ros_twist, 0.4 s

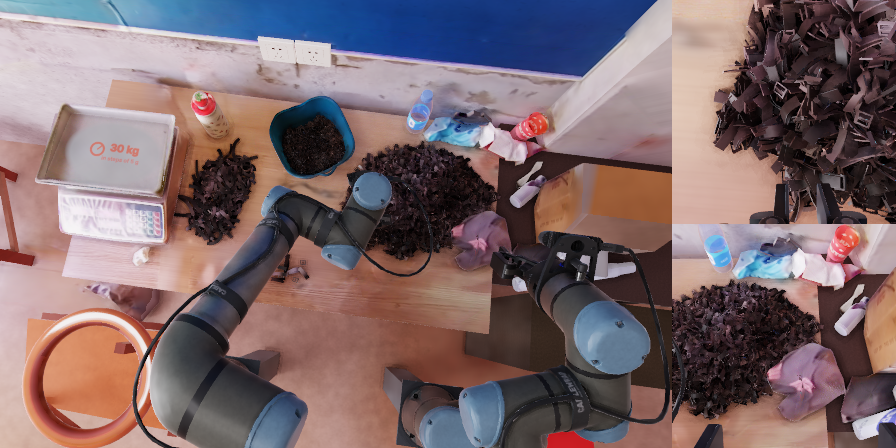R 372 -329 425, 49 -1 -87, -1 -100 0, 87. L 458 -34 99, 0 0 -100, 9 -100 0, 19. Camera 210 3 1254, 21 3 -98, 13 -99 0

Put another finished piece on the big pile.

right_twist: {linear: {x: 0.000, y: 0.000, z: 0.000}, angular: {x: 0.00, y: 0.00, z: 0.00}}
right_gripper: {position: 0.087}
left_twist: {linear: {x: -0.185, y: 0.170, z: -0.041}, angular: {x: 0.01, y: -0.01, z: 1.11}}
left_gripper: {position: 0.020}
